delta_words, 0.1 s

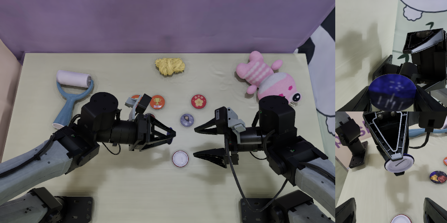R 73 582 106, -96 28 0, 9 31 95, 67. L -8 593 123, 94 35 -2, 35 -93 11, 43. Camera 744, -1 95 30, 100 1 0

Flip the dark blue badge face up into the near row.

R right 17 up 13 away 12 tipaway 3 ccw 1 tipright 6 open 1 L down 13 away 26 tipaway 6 cw 1 tipleft 9 close 5
